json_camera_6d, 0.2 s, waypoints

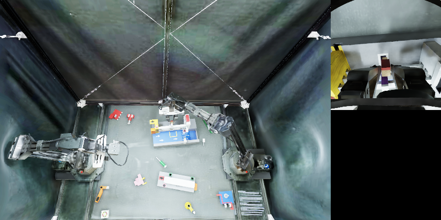R 41 77 1205, 4 67 74, 100 -6 0, 15. L -285 231 953, 27 42 87, 0 -90 44, 20. Camera 1219, 3 -43 -90
{"right": {"position": [0.041, 0.077, 1.205], "rotation": [-0.042, -0.744, 0.667, 0.998, -0.057, 0.000], "gripper": 0.015}, "left": {"position": [-0.285, 0.231, 0.953], "rotation": [-0.964, 0.119, 0.240, -0.001, -0.898, 0.440], "gripper": 0.020}}

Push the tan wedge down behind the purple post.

{"right": {"position": [0.039, 0.079, 1.202], "rotation": [-0.043, -0.747, 0.663, 0.998, -0.055, 0.002], "gripper": 0.000}, "left": {"position": [-0.285, 0.232, 0.952], "rotation": [-0.963, 0.119, 0.243, 0.000, -0.898, 0.440], "gripper": 0.019}}
